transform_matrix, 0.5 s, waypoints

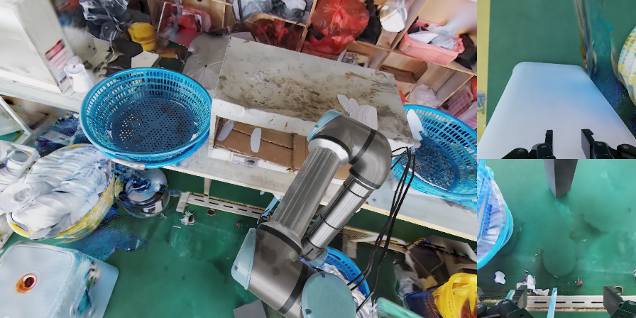R 293 -469 590, 0 -1 -100, 50 86 -1, 87. L 488 734 387, -6 -48 -87, 94 -32 11, 36. Camera 62 -60 1703, 48 -29 -83, -33 -93 13
right matrix: -0.864 0.504 -0.002 0.293 0.504 0.864 -0.006 -0.469 -0.002 -0.006 -1.000 0.590; gripper: 0.087
left matrix: 0.333 0.941 -0.063 0.488 0.816 -0.321 -0.480 0.734 -0.472 0.109 -0.875 0.387; gripper: 0.036

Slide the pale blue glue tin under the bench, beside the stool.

right matrix: -0.864 0.504 -0.001 0.293 0.504 0.864 -0.006 -0.469 -0.002 -0.006 -1.000 0.590; gripper: 0.088
left matrix: 0.460 0.881 -0.107 0.451 0.755 -0.452 -0.475 0.728 -0.467 0.138 -0.874 0.341
